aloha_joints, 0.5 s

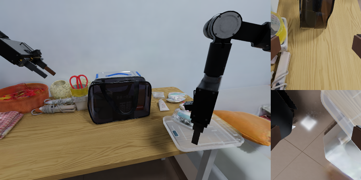R joints 35 79 0 -81 124 101 18, 436 -188 118, 0 0 -100, 83 -56 0, 74. L joints -35 54 0 -56 -143 96 36, 638 375 238, 4 -71 -70, -96 -21 16, 74. Torso joints 237. Base. Camera 119 1 389, 92 1 -39, 2 -100 1
[-0.605, 0.943, 0.001, -0.976, -2.495, 1.671, 0.636, 1.00, 0.616, 1.381, -0.001, -1.421, 2.163, 1.760, 0.310, 1.00, 0.237, 0.000, 0.000, 0.000]

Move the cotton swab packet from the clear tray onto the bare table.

[-0.605, 0.943, 0.001, -0.976, -2.495, 1.672, 0.636, 1.00, 0.616, 1.381, -0.001, -1.421, 2.163, 1.760, 0.310, 1.00, 0.237, 0.024, -0.007, 0.010]
